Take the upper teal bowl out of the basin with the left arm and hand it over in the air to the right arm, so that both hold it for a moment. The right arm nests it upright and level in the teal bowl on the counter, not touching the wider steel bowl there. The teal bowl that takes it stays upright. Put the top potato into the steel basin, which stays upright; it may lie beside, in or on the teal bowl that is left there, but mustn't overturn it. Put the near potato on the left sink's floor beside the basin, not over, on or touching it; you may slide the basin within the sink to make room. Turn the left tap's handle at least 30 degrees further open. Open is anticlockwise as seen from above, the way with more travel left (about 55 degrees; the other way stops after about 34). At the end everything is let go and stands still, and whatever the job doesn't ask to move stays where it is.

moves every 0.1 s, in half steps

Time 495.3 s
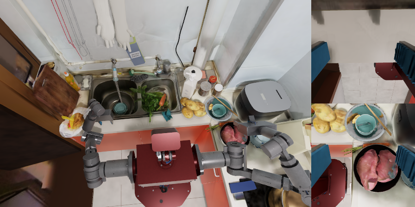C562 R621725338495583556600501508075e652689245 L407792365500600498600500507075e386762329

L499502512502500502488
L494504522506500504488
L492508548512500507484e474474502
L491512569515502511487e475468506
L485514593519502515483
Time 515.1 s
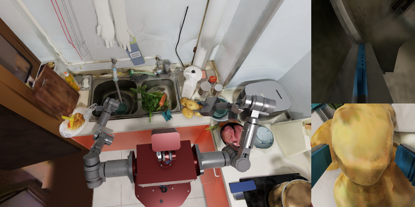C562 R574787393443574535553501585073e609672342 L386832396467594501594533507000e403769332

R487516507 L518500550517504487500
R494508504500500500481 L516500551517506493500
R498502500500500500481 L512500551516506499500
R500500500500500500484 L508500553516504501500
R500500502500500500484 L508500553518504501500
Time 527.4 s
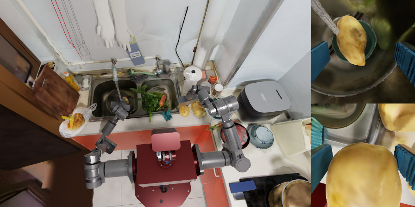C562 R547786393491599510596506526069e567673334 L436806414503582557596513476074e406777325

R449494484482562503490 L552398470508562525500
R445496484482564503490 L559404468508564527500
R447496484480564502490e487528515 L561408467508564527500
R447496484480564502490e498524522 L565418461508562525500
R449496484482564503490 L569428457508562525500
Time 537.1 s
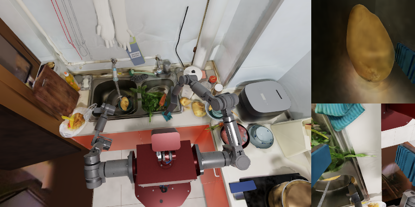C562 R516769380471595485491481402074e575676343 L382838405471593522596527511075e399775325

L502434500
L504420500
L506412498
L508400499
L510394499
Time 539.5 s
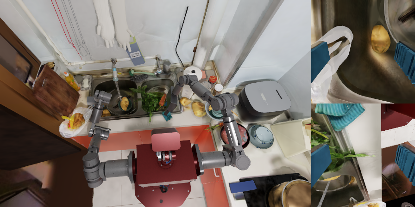C562 R516769380471595485491481402074e575676343 L384795405470593523595528511075e398760336

done
